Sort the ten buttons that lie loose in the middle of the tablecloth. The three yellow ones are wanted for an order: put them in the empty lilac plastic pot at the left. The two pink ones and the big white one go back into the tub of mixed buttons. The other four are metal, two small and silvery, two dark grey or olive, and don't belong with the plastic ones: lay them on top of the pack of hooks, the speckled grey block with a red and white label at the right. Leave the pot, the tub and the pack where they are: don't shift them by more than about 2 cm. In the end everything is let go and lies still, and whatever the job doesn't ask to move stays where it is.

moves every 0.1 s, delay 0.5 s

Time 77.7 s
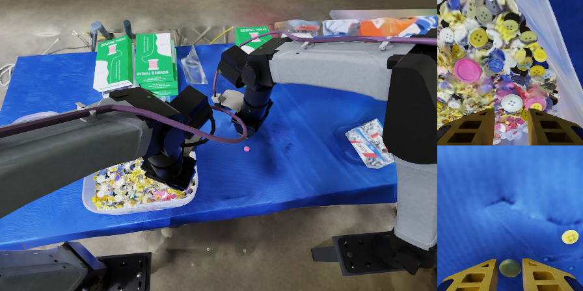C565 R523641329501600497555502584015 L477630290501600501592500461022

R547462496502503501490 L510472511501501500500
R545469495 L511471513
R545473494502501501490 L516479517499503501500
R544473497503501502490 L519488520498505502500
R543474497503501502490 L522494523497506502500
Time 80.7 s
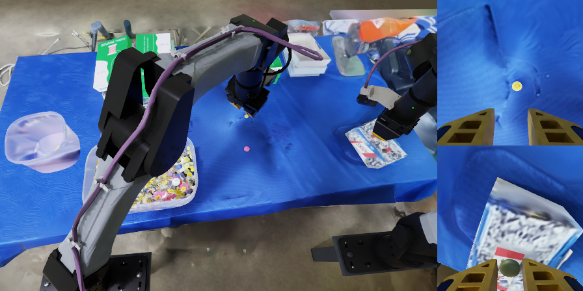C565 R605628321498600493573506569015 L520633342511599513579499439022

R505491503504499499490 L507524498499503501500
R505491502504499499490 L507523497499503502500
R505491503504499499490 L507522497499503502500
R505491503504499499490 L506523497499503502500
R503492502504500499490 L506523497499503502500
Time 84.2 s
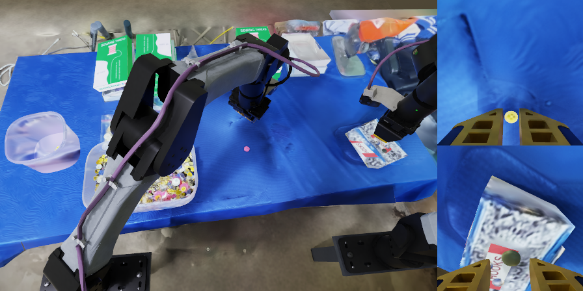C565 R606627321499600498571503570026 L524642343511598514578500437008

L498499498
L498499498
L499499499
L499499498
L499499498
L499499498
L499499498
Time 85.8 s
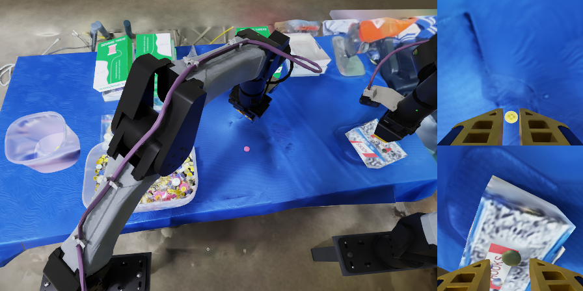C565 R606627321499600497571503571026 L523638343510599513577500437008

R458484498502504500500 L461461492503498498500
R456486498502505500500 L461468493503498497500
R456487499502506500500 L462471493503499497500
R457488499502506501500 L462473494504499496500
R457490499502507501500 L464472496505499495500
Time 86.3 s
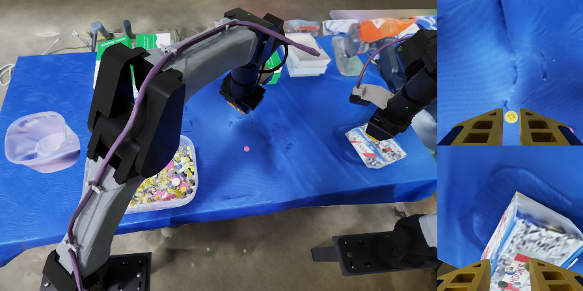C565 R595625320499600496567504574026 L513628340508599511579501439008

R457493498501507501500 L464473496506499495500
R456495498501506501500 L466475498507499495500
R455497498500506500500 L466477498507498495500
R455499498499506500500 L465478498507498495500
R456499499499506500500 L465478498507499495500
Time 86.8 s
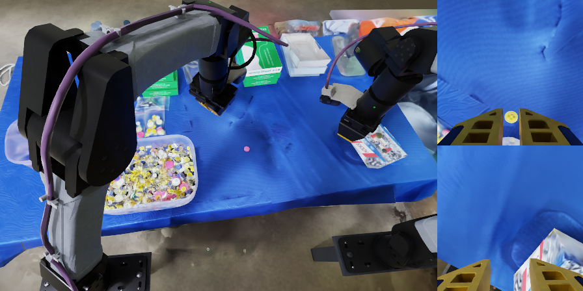C565 R577623319500600497565502576026 L495624334504600506581500441008

R456499499499506500500 L464478497507499495500
R455499498499506500500 L465479497507499495500
R456499497499506500500 L465480496507499496500
R456501496499505500500 L465481496507499496500
R456503496499505500500 L464482495507499497500
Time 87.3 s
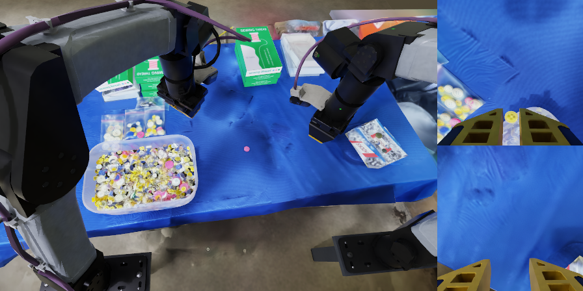C565 R559623318500600498564502577026 L478622331504600505583500445008

R457504496499505500500 L464482495507499497500
R457509496499505500500 L464483495507500497500
R458512496499505500500 L463483494507500497500
R459515496499505500500 L464484494507500498500
R466519498499505500500 L463484492507500498500
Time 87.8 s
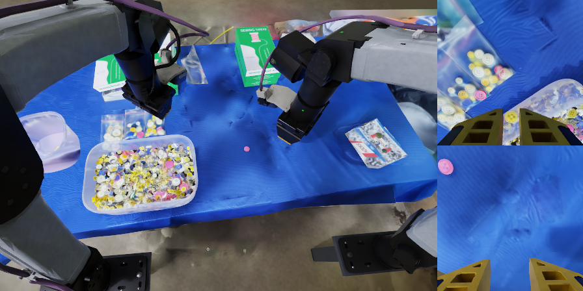C565 R541624318500600499564501577026 L462620327504600505586499448008

R472522500500505501500 L463484491506500498500
R478523502501505502500 L464485491505500498500
R482519503501505502500 L463485490505501499500
R486517503501504503500 L463486487504501499500
R490515502501503502500 L466486485503501499500
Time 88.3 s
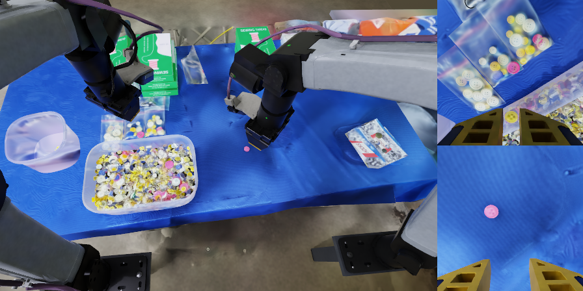C565 R526630315502600497563501577026 L445618325504600506588499452008

R492513501501503502500 L465486483503501499500
R494513499 L465486483503501499500
R496512497 L466486484503501499500
R496511497 L466489485503501499500
R497511496 L466493487503502499500
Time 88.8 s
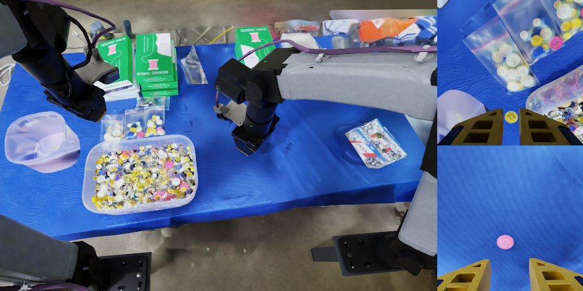C565 R522636316501600498565501576026 L428616323504600508589500455008

R496511496 L468496489504502500500
R497511496 L472507492503502500500
R497511496 L477518495503502499500
R497510496 L480526498503502499500
R497510496 L486522500503502499500
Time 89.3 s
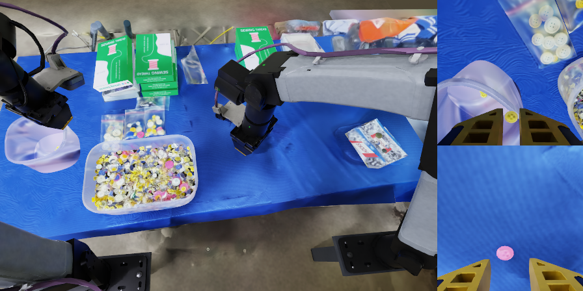C565 R522638317500600499565501576026 L411616317504600507591499458008

R497509496 L491519504505502500500
R497510496 L495516507506501501500
R497510496498502499500 L497518505505501501500
R497510496498502499500 L497516505505500500500
R497509496 L496513505505500500500
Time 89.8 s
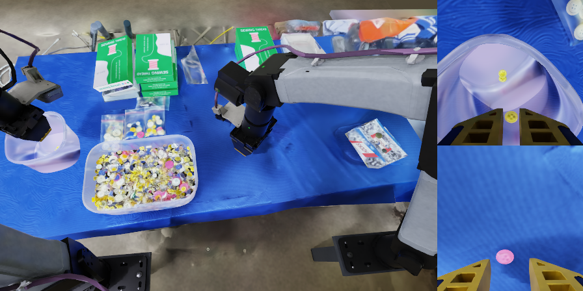C565 R521638317499600499565501576026 L401623313505600504591497458008

R497508496 L496509505505499501500
R497505497 L498508505505499500500
R497504498 L499508504504499500500
R499503499 L499509503504499500500
R500503499 L499510503504499500500
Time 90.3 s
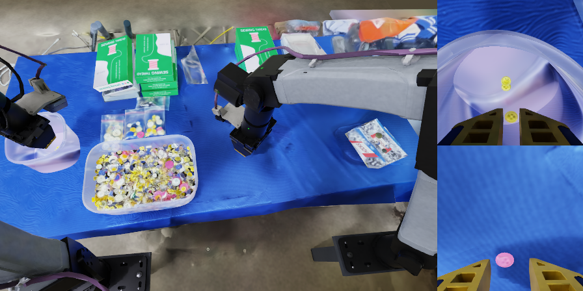C565 R522640317500600498565501576026 L400629313505600505590498456008

R500503499 L499508503503499500500
R500503499 L499504504503499500500
R500503499 L499502503504499500500
R500503499 L499500503504499500500
R500503499 L500500502504499500500
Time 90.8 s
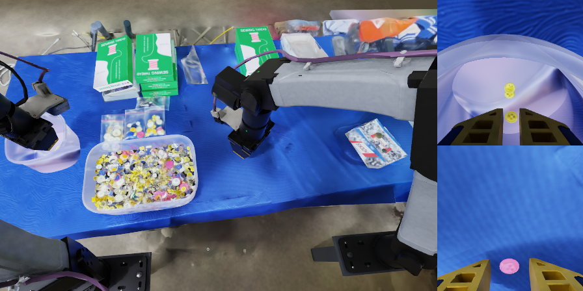C565 R521641316501600498566501575026 L400633313504600506590499456008

R501503499 L500499502503499500500
R501503499 L500498502503500500500
R501503499 L499497503503500500500
R501502499 L499497502
R501502499 L500496501
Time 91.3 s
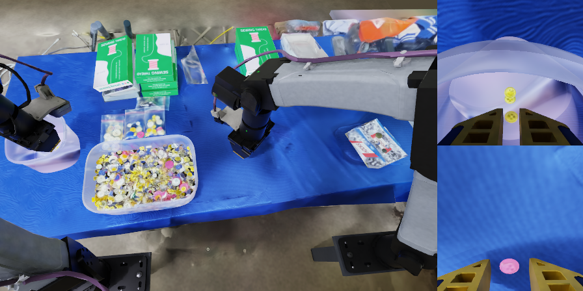C565 R521641316501600498566501575026 L400634314504600507590499456008

R501503499 L500496501
R501502499 L500496501
R501503499 L500496501
R501502499 L500496500
R501502499 L500497500
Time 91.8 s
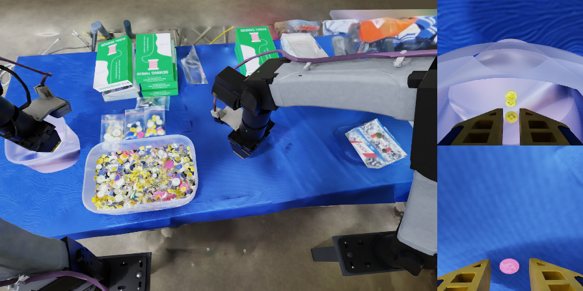C565 R521641316501600498566501575026 L400635314505600508590499457008

R501502499
R501502499
R501503499
R501502499
R500502499500500500482 L501501499499500500507
R500501499500500500482 L500501499500500500507
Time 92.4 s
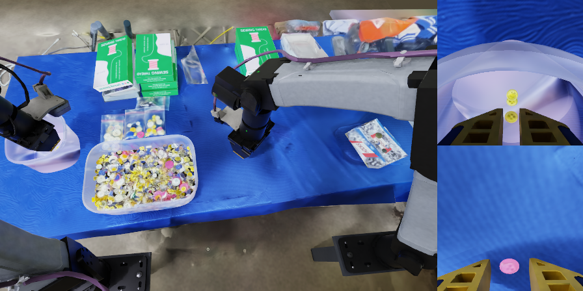C565 R521641316501600498566501575026 L399634314504599510590500456008

R501501500500500500492 L500501499500500500505
R502499500500500499495
R502499499500500499495
R502499499500500499495
hold
hold
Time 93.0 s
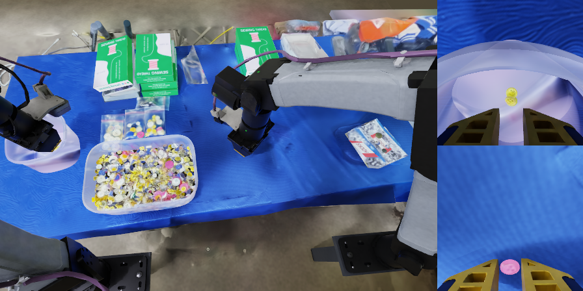C565 R521641316500600498566502575013 L400634314505599509590500456014

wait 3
R501492500 L500495501
R501484500 L500490501
R500470500500498501490 L500486500
R498456499501497502490 L500483500
R486447496502495504490 L501481500
R475442492503494507490 L501481499
R473445490503493507490 L502484497497499499500
R469450486503493508490 L503485496497499498500
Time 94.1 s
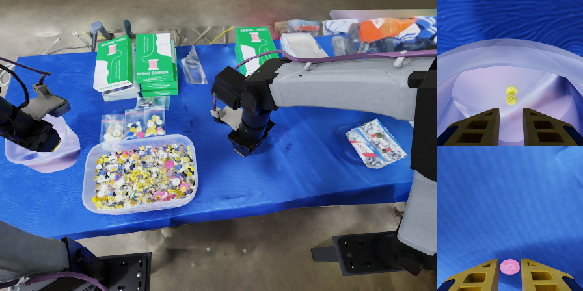C565 R521641316501600497567502574013 L399633314504599511590501456014

R468455485503494508490 L503485496497499498500
R469460486503495508490 L502485497497499498500
R466465485503494508490 L502484497
R464470485503494508490 L502484497
R467475487503495507490 L503485496
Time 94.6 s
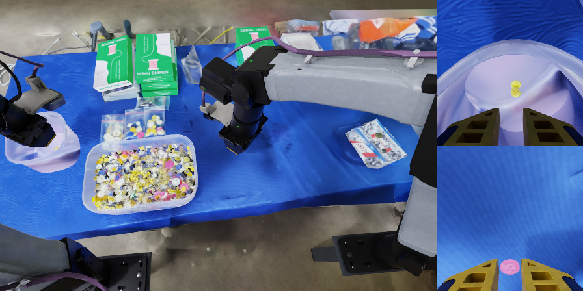C565 R512631313497600498561503579013 L399628315503599512590502456014

R465481486502494507490 L503485496
R463484486502494506490 L502484496
R464484489502495506490 L502484497
R462484487503495507490 L502484497
R462485486503495507490 L503484496
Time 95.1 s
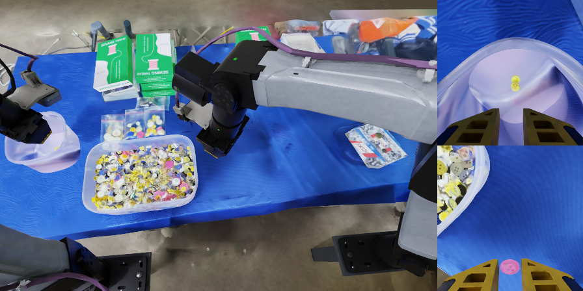C565 R498622307488599503553504585013 L399624315504599511590502456014

R465486488503495506490 L503485496
R463491489503495506490 L503484496
R464494490504496506490 L502484496
R466495491504497505490 L503484496
R478493495503498504490 L503487496
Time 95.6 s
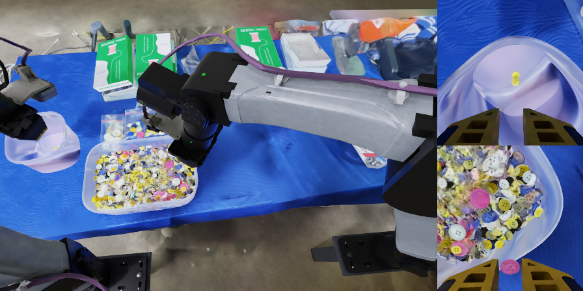C565 R483621300481598504546505589013 L399620315504599511590502456014

R484496499503499504490 L503488496
R489498503503500503490 L503488496
R488501504503501504490 L502488496
R487504504503501504490 L502488497
R487503504503500504490 L502489497
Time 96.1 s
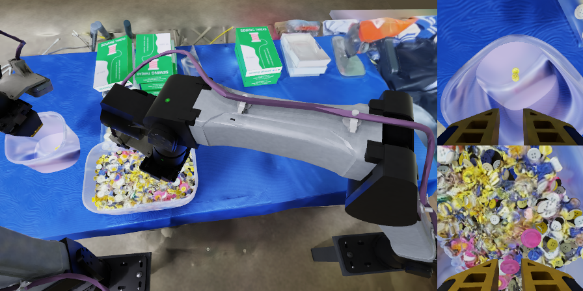C565 R470624293477597504539506592013 L399617315504599511590502456014

R490500503503500503490 L502490497
R493501504503500503490 L502489496
R494501505503500503490 L503488496
R495501505503500503490 L502487497
R494499506503500503490 L502486497
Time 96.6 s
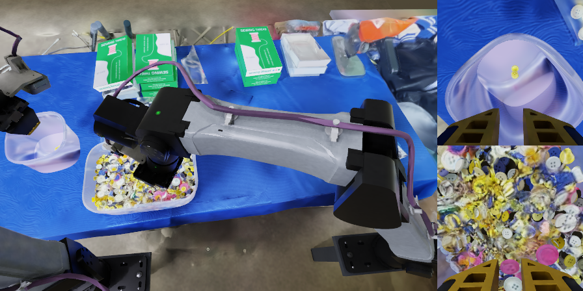C565 R468627292476597504539506592013 L399615315504599511590501456014

R494497506503500503490 L503488497
R494495506503500503490 L503491496
R495495505503500503490 L503493496
R496495505503500502490 L503493496
R496494505503500502490 L502493497
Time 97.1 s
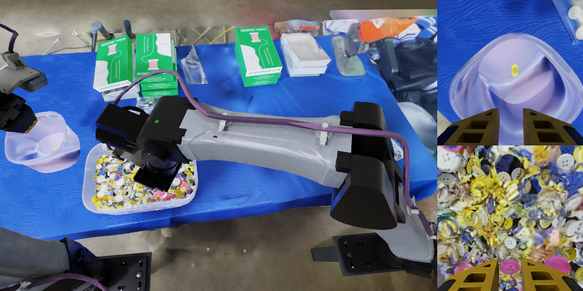C565 R468631292476597504538506592013 L399612315504599511590501456014

R496494506503500502490 L502493497
R497494505503500502490 L502495497
R497494505 L502498497
R498494503 L502499498
R499495502
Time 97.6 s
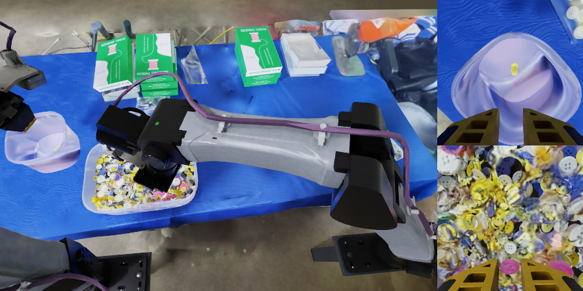C565 R467632292475597504538506592013 L399611315504599510590501456014

R498495502
R499495501
R499495501
R499495501
R499495501500500501504
